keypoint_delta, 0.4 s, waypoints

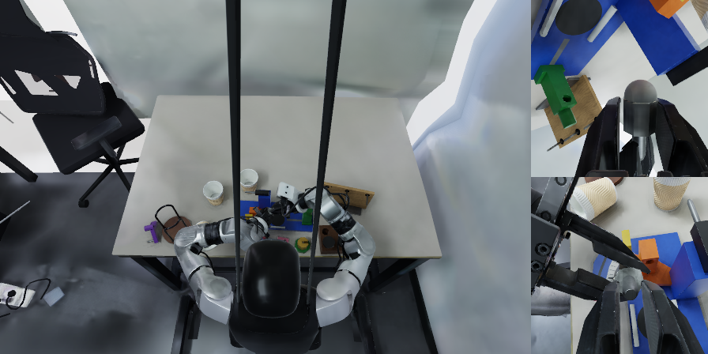R 15 907 419, -80 60 6, 15 10 98, 12. L -7 931 422, 34 58 74, -60 -47 64, 22. Camera 1061, -1 86 51, 100 2 0

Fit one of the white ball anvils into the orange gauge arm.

R534477498496498487502501517 L501497500509507491493494508
